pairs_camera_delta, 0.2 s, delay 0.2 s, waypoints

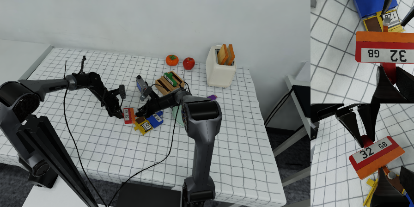R -75 42 842, -79 34 51, 30 -51 81, 27. L -168 52 835, 41 67 62, 20 59 -78, 20. Camera 766, 1 -62 -78

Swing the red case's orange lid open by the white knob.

R: position x=-4 y=+6 z=+11 rotation rx=+0.6 ry=+0.2 rz=+0.5 grip=+1 | L: position x=-1 y=+0 z=+1 rotation rx=+0.0 ry=+0.2 rz=-0.1 grip=-20
